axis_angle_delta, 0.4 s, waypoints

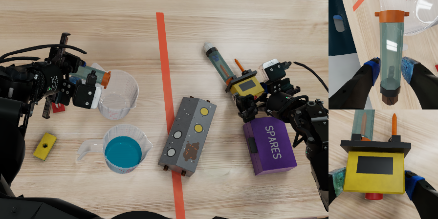R 392 -189 27, 64 27 -72, 39 -92 0, 66. L 393 204 117, 51 -52 -69, -68 24 -69, 27. Camera 1 202 865, 37 -20 -91, -8 -98 18

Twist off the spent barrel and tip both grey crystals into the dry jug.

right position: 0.1 0.2 0.0; rotation: -0.29 -0.52 0.80 0.5; gripper: 2.5
left position: 0.0 0.0 0.0; gripper: 0.0
